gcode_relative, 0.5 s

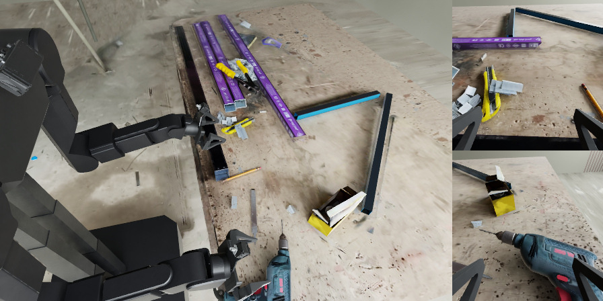R 448 -219 98, 93 3 -36, 2 -100 -2, 99. L 441 247 99, 93 4 -37, 4 -100 -1, 99. Camera 328 -397 757, 14 63 -76, 98 -21 0

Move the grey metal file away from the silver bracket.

T1 G91 G1 X3.1 Y22.3 Z4.1 A-4.0 B6.2 C6.4 S82.6
T2 G91 G1 X-1.6 Y24.1 Z1.2
